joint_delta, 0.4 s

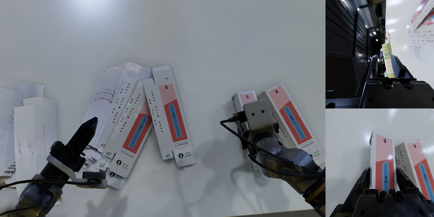R joints -30 -74 37 -24 96 40 -39, 294 -198 16, 59 1 -80, 20 -97 13, 51. L joints 5 35 29 -35 34 -37 -37, 268 142 171, 82 -57 -3, 8 16 -98, 28. Camera 102 13 916, 25 -1 -97, -3 -100 0

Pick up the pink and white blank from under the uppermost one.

R504506491494492501488515 L500500500500500500500499
